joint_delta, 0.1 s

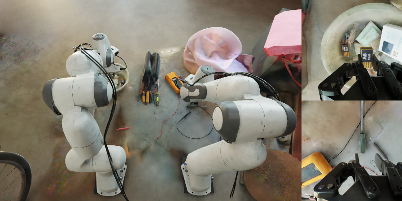R joints 16 -5 -16 -155 -2 151 -88, 409 -261 100, 0 0 -100, -100 3 0, 39. L joints 1 16 1 -118 -2 136 -2, 594 290 141, 2 0 -100, -9 100 -1, 26. Camera -120 32 1117, 46 -1 -89, -1 -100 1

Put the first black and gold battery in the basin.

R504568504504546556458501 L510578505578495488497474
